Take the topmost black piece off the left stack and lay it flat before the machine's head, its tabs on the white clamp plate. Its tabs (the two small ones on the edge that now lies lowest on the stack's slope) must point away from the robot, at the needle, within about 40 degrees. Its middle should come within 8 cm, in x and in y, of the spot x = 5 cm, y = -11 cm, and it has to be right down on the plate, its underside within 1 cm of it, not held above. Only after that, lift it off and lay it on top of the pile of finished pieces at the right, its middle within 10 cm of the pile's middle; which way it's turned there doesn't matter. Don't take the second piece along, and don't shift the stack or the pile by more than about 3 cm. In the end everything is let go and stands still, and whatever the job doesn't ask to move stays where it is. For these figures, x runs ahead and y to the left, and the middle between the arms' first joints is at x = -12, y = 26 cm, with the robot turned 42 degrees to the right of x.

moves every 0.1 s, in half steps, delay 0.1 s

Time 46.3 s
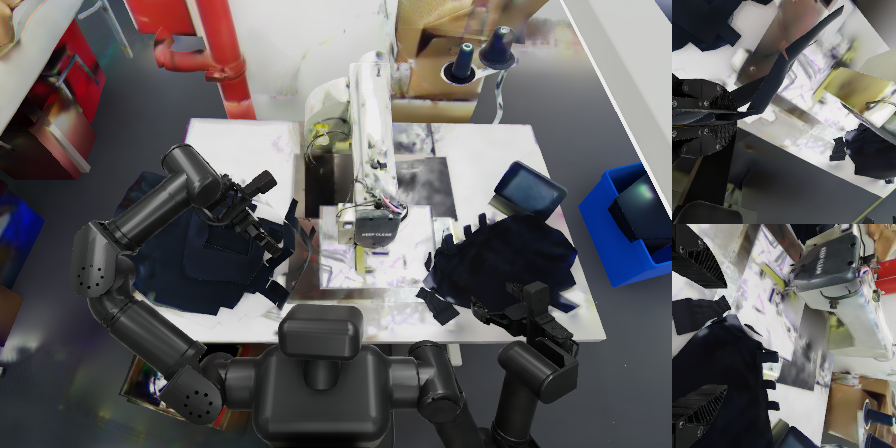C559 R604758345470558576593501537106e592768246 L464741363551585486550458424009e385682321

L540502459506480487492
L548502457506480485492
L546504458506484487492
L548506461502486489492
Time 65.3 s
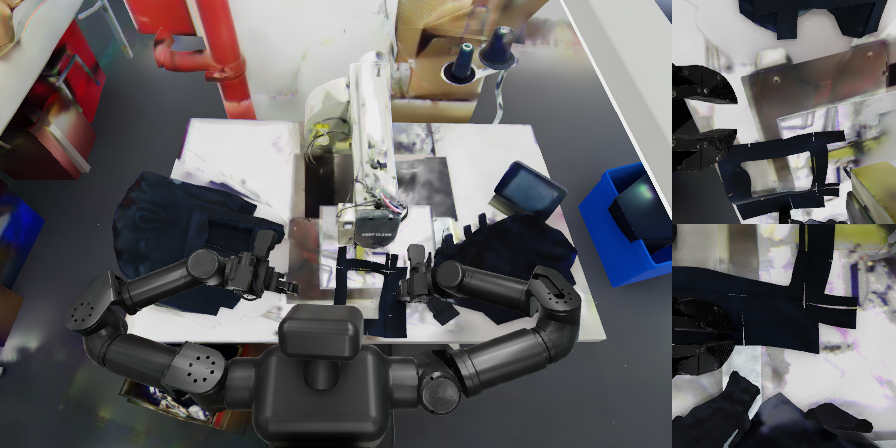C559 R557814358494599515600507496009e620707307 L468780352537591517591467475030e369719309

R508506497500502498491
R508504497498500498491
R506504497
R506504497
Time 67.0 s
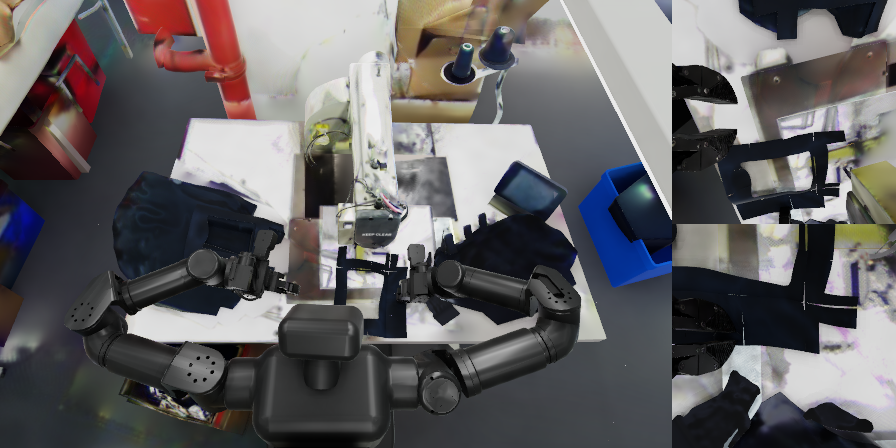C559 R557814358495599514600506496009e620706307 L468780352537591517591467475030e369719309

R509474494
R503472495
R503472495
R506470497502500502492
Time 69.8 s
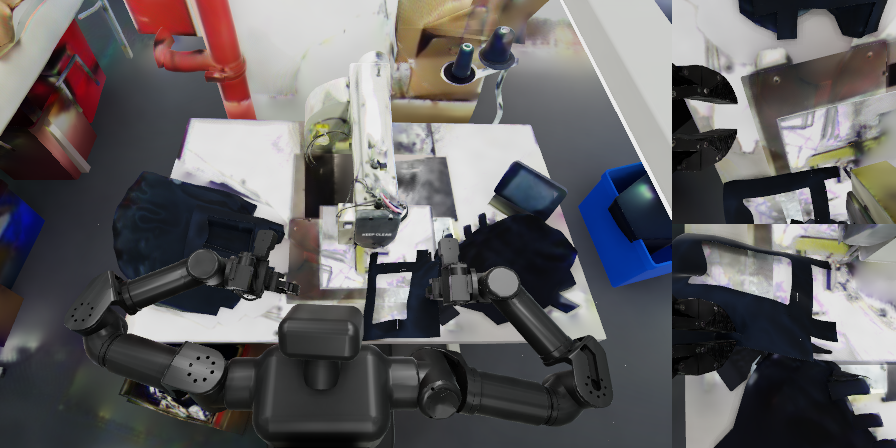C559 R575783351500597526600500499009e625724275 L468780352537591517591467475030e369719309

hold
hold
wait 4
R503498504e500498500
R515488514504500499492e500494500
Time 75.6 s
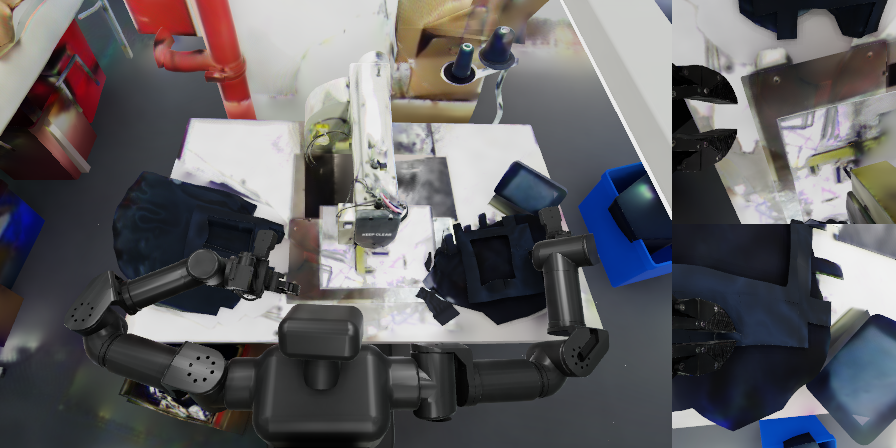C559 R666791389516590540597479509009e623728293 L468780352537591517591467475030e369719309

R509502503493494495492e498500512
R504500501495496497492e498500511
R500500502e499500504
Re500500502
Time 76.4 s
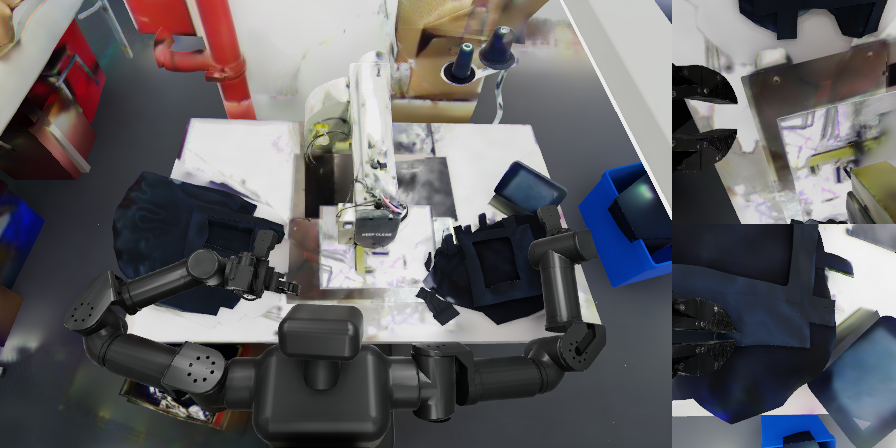C559 R667792389518591537596476512009e623728294 L468780352537591517591467475030e369719309

R500500502500498500522
R500500502500498500522
R502500498500500498518
R502500498500500500507
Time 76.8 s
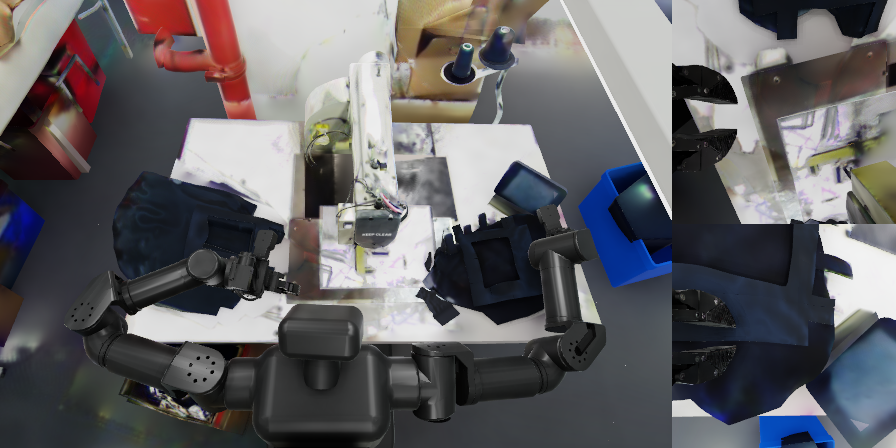C559 R667792389517591537596476513025e623727294 L468780352537591517591467475030e369719309

hold
hold
hold
hold
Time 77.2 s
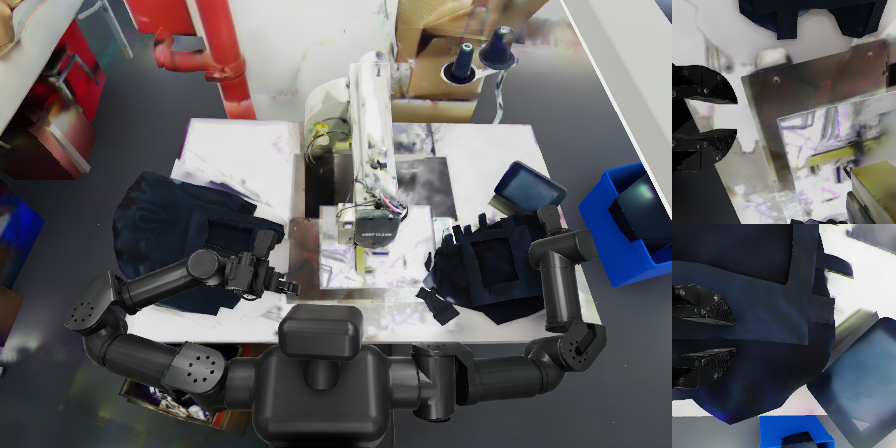C559 R667792389517591537596477513029e623727294 L468780352537591517591467475030e369719309

R504488497504498499500
R507478495508498501500
R512472490508496501500
R510478490508496501500
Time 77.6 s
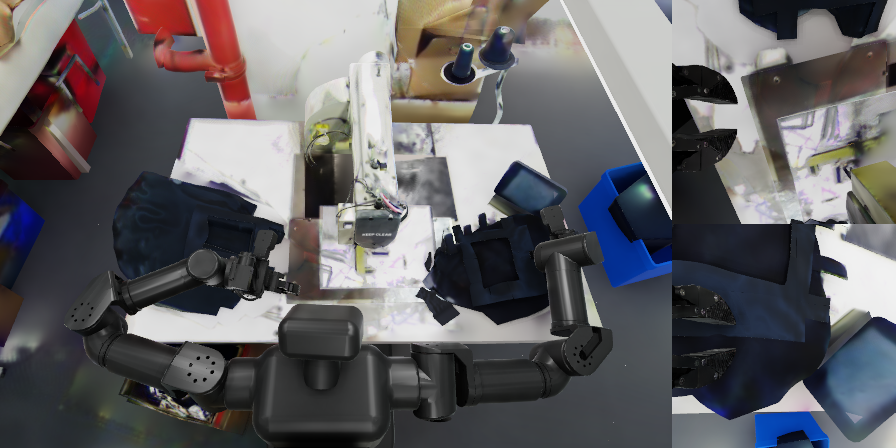C559 R668789389516590541596477514029e624725291 L468780352537591517591467475030e369719309

R510478490508498499500
R510478488506496499500
R508478488508496501500
R505482491509496503500
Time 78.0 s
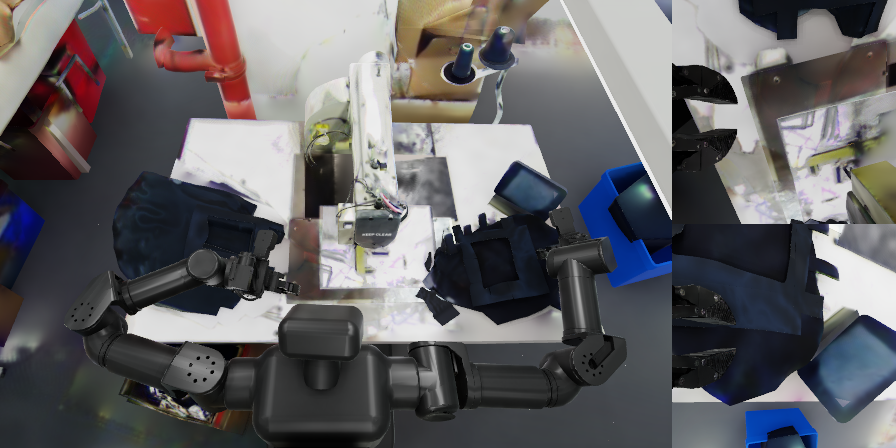C559 R670783387515587547596475515029e625721285 L468780352537591517591467475030e369719309

R505480491509496505500
R507474493511496502500
R507474491511498502500
R505478493511496502500
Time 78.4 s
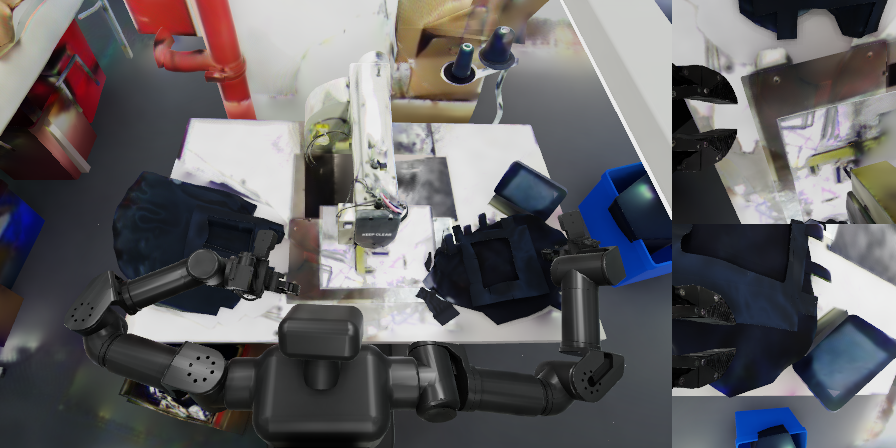C559 R672779385512584552596476516029e625727281 L468780352537591517591467475030e369719309

R504486497506498501500
hold
hold
hold
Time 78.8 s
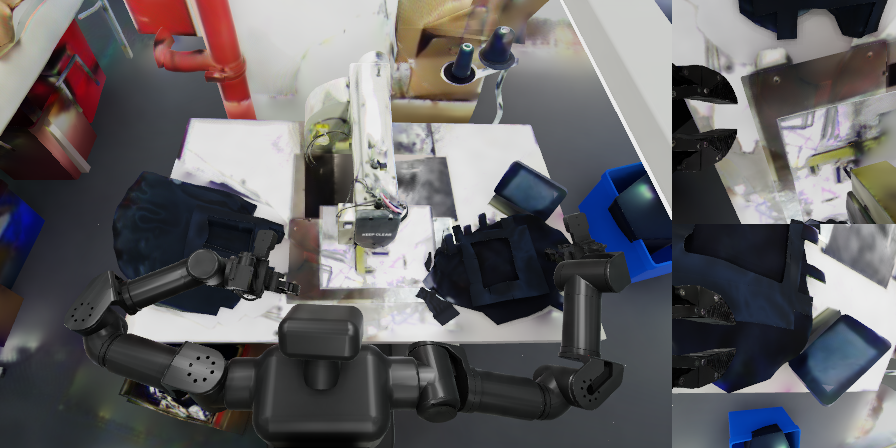C559 R672776384511582555596476516029e624729279 L468780352537591517591467475030e369719309

hold
hold
hold
hold
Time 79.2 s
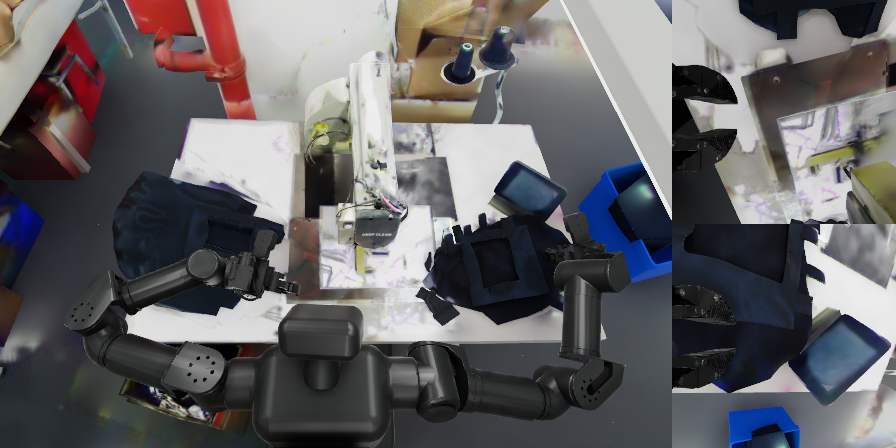C559 R672776384511582556596476516029e624729279 L468780352537591517591467475030e369719309

hold
hold
hold
hold
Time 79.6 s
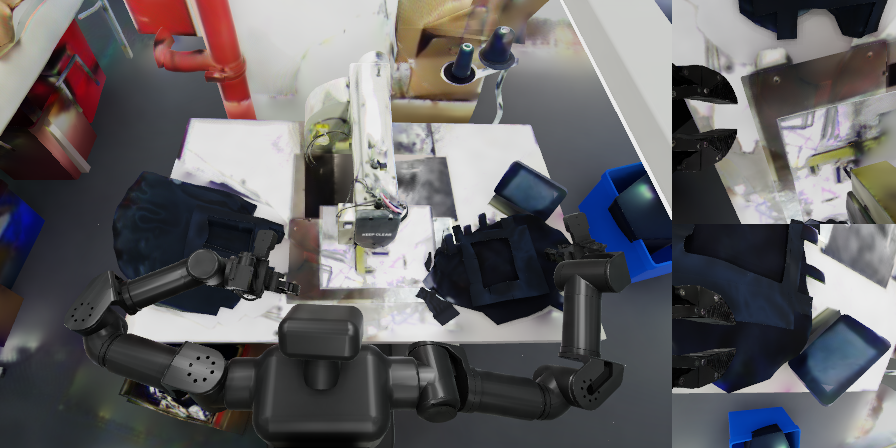C559 R672776384511582556596476516029e624729279 L468780352537591517591467475030e369719309

hold
hold
hold
hold
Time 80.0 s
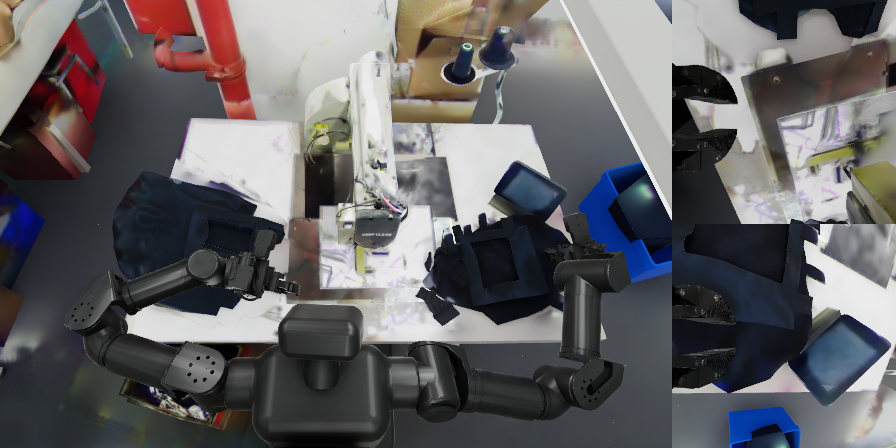C559 R672776384511582556596476516029e624729279 L468780352537591517591467475030e369719309

done
